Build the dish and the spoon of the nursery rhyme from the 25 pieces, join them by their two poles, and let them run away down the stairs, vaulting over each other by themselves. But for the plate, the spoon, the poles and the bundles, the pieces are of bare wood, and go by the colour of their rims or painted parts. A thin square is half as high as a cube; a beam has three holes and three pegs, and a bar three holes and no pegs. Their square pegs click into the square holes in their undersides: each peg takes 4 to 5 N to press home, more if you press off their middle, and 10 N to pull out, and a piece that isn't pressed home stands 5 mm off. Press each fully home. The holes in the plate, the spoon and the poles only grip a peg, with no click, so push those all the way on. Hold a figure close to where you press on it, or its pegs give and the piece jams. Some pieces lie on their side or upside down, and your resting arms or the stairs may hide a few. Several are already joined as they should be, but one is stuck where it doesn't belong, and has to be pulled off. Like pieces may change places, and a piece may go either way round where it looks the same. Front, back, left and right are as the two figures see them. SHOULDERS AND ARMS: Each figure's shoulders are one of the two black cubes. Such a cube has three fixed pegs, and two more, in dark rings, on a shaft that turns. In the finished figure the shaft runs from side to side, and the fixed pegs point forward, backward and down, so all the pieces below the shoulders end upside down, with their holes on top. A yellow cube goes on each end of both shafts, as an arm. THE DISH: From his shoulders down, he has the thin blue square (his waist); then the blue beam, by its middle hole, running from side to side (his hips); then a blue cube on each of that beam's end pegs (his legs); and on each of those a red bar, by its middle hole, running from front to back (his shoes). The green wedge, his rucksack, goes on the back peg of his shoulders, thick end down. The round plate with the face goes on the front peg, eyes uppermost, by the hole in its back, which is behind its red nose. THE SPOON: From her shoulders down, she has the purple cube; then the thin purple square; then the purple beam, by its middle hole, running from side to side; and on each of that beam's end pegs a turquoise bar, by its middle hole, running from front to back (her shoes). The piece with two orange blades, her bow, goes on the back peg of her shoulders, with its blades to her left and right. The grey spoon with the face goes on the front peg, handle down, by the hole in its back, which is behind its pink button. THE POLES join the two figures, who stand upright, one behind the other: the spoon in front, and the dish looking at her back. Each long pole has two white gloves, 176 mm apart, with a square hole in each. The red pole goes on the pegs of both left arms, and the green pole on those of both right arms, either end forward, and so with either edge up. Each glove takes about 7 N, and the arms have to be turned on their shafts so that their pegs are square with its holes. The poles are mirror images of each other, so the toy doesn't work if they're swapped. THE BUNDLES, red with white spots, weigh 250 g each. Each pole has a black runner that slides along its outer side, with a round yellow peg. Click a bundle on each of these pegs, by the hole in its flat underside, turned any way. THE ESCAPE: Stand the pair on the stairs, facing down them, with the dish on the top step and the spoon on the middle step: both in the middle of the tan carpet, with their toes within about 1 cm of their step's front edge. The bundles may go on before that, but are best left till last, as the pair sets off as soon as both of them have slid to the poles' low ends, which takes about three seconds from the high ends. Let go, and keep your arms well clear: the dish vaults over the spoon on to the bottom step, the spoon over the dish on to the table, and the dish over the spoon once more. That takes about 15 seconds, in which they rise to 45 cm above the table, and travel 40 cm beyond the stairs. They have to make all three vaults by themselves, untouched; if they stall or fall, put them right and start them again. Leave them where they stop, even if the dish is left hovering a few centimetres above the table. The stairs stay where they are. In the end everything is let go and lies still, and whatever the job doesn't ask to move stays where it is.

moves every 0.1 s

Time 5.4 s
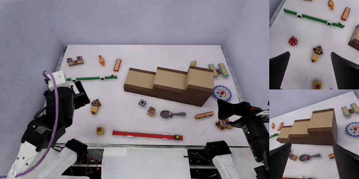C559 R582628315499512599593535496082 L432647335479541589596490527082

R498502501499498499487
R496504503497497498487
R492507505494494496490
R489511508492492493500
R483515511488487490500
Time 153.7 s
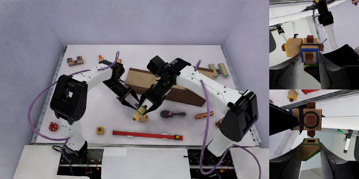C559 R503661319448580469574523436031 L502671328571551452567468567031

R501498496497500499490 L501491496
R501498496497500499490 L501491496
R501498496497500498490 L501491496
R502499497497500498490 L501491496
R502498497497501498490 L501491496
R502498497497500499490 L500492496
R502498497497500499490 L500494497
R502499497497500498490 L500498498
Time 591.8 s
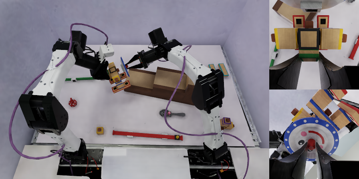C559 R485650371410541486538559429015 L466657365573567515531487406031

R492502499
R492502500
R493502501
R494503502
R494503502
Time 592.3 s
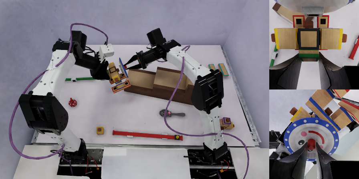C559 R483650370410541485538559429015 L466657365573567515531487406031

R495504502
R496504502
R496504502
R497505502
R497505502
R497505502
R497505502
R497505502
R497505502
R497505502
R497505502
R497505502
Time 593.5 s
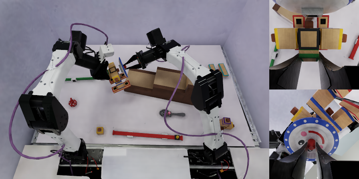C559 R483650370410541486538559429015 L466657365573567515531487406031

R497505502
R497504502
R498502501
hold
hold
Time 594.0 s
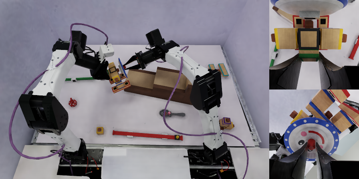C559 R482651371410541485538559429015 L466657365573567515531487406031

hold
R500498500
hold
hold
hold
hold
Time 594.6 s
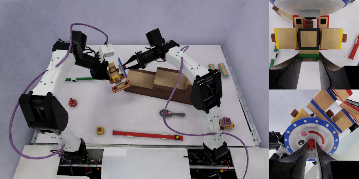C559 R482651371410540485538559429015 L466657365573567515531487406031

R501503500
R502504501
R502503501
R501503500
R500504500
R500504500
R500504500
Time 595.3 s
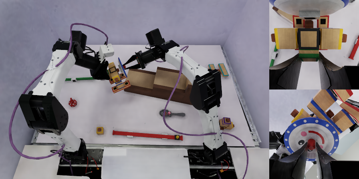C559 R482651371410540485538559429015 L466657365573567515531487406031

R501504500
R501505500
R501505500
R501505500
R501504500
R501504500
R501505500
R501504500
R501505500
R501504500
R501504500
R501504500
R501505500
R501504500
R501505500
R501504500
R502504500
R503503500
R502503500
R502503500
R501504500
R501504500
R501504500
R501504500
R501504500
R501504500
R501503500
R501503500
R501503500
R501503500
R501503499
R501503499
R501503499
R501503500
R501503500
R500502500
R500502500
R500502500
R501502500
R501502500
R500502500
R500502500
R501502500
R501502500
R501502500
R500502500
R500502500
R500502500
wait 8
R497502500
R494503500
R493504500
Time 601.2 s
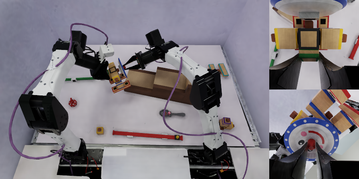C559 R482652371410540484538559429015 L466657365573567515531487406031

R493503499
R495500499
R497499499
R498499499
R498499499
R498499499
R498499499
R498499499
R498499499
R498499499
R498499499
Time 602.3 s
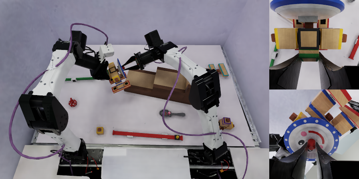C559 R481653371410539484538558428015 L466657365573567515531487406031

hold
R498500499
R497500498
R490502490501498500490 L506495502503502497490
R483504482500496499490 L513490505506504494490
R479505476500494499490 L518485507508506491490
R476506470499493498490 L524480508510507488490
R478506471498493499490 L525479509511507488490
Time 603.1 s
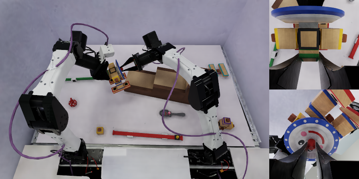C559 R479653370410540484539559429014 L466658364572568514532486406031

R479506470498492499490 L527477511512508487490
R479506471498492499490 L527477511512508487490
R479506471499492499490 L526477511512508487490
R484504478499494499490 L521482509510507489490
R488503483499496500490 L516485508509505492490
R491502487500497500490 L513488507507504493490
R491502487500497500490 L513489507507504493490
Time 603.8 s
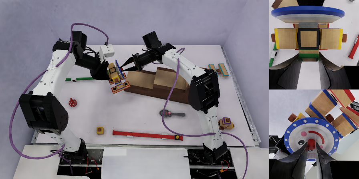C559 R479653370410539484538559429014 L466658364572568515532486406031

R493500490 L511490505506504494490
R496500492500498499490 L509492504505503495490
R497499494500499499490 L507493504504502496490
R499498496 L505495503503502496490
R501498498501500499490 L503496502503501497490
R502497500 L502498501502501498490
R503497501501501499490 L501499501
R503497501
R502497501
R503497501 L501499501
R503497501 L502499501
R502497501 L502499500
R503497501 L502499500
R503497501 L502499500
R502497501 L502499500
R502497501 L502499500
R503497501 L502499500
R502497501 L502499500
R502497501 L502499500
R503497501 L502499500
R503497501 L502499500
R503497501 L503499500
R502497501501501499516 L503499500
R503497501501501499516 L502498500
R502497500501501500515 L502498500
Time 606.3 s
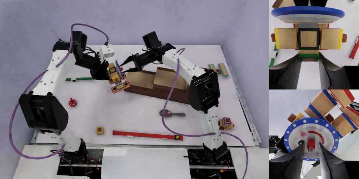C559 R479654370410540484538559429028 L466658365572568515532487406031

R502497500 L502498499
R502497500 L503498499
R502495500 L503498499
R502494500 L502498499
R502494500 L502498499
R502493500 L502498499
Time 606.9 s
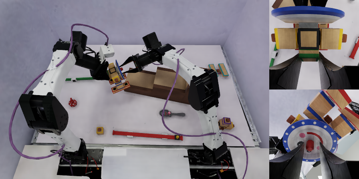C559 R479655370410540484538558428029 L466658365572568515532487406031

R505491501 L503497499
R507490502 L503497499
R514487503 L502497499
R520484503 L502497499
R532477503 L502497499
R543470505 L502498499
R543466503 L502498499
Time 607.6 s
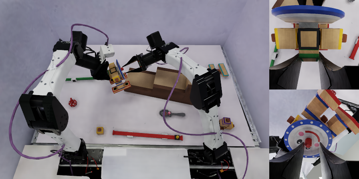C559 R485655372410542484539556427029 L467658365573567515531487406031

R541464503503498502500 L498499497499497501490
R536463501503497503500 L496499495499495502490
R528465497503496504500 L491501491498491503490
R523475495501496504500 L487501487497487505490
R516487495499497502500 L481500484497481507490
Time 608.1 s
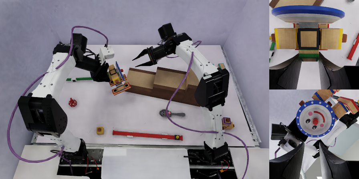C559 R496647374410542486539559429029 L466659362572568516535485408031

R510489495499498502500 L475500485497476509490
R506488497500498503500 L472503489497472509490
R505489497500498503500 L470506494497469509490
R505489498500498503500 L470509500498468508490
R504489498500498503500 L471511504498467507490
